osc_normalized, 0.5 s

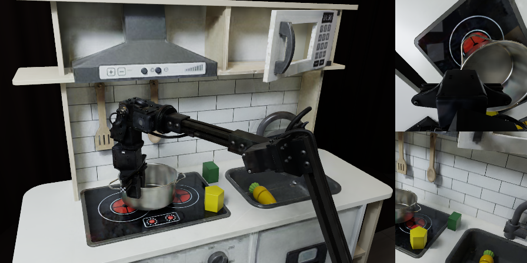R 349 199 66, -2 -1 -100, 77 -63 0, 8. Camera -183 337 398, 84 -41 -36, -43 -90 3

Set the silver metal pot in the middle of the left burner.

[0.000, 0.000, -0.002, 0.003, -0.005, 0.000, 1.00]
